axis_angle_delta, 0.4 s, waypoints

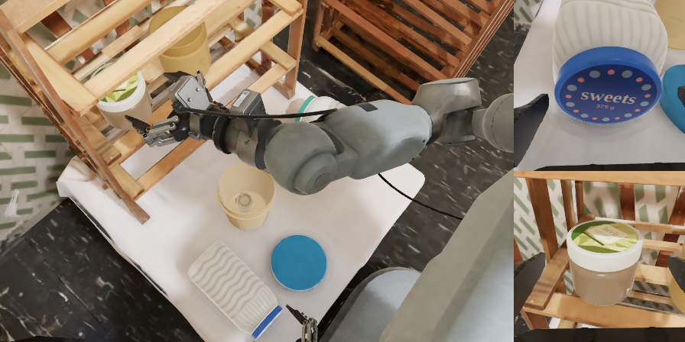R 586 17 437, 95 11 -28, 11 -99 1, 100. L 219 131 56, 86 -20 -46, -9 -96 26, 100. Camera 179 222 1057, 26 -32 -91, -77 -63 0

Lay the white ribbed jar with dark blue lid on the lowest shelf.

right position: 0.0 0.0 0.0; rotation: -0.19 -0.88 -0.43 0.1; gripper: 10.0
left position: 0.9 0.1 -0.7; rotation: 0.62 0.64 0.46 0.5; gripper: 5.0
